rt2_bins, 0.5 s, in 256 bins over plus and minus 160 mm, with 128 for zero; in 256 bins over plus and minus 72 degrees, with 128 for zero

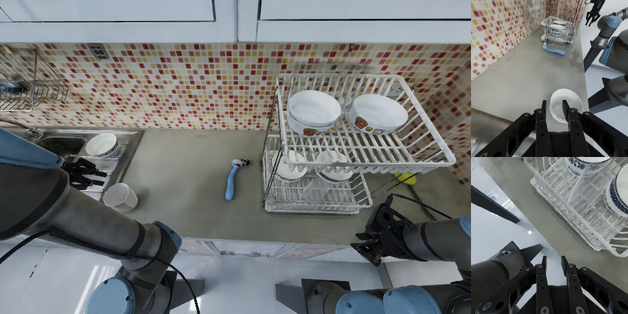R 185 -377 146, 15 18 -97, 76 -65 -1, 35. L 361 539 165, 12 -73 -68, -96 -26 11, 37. Camera 75 -7 758, 57 5 -82, 5 -100 -2

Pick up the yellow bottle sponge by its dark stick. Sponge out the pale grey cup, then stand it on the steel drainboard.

0 139 39 140 133 127 90 155 128 127 128 128 128 128 148
